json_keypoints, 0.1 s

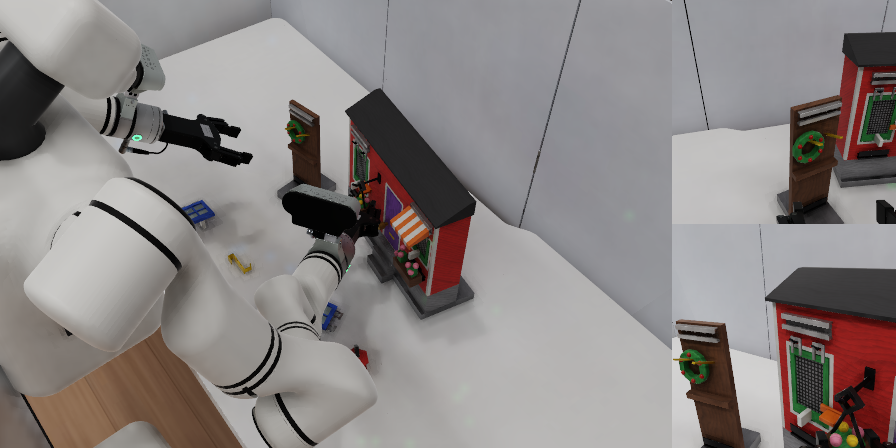R 434 23 122, 77 54 -34, 57 -82 -2, 32. L 342 222 156, 82 -24 -53, -28 -96 0, 62. Camera -104 -627 989, 41 54 -73, 80 -60 0
{"right": {"points": [341.7, -41.6, 162.2, 419.7, 44.4, 122.2, 449.0, 1.7, 121.1]}, "left": {"points": [244.2, 250.7, 218.6, 330.7, 182.7, 155.5, 353.8, 261.4, 155.7]}}

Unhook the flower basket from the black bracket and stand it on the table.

{"right": {"points": [340.7, -41.1, 170.7, 417.1, 43.6, 126.0, 444.5, 2.8, 122.7]}, "left": {"points": [244.2, 250.8, 218.6, 330.7, 182.7, 155.6, 353.8, 261.4, 155.6]}}
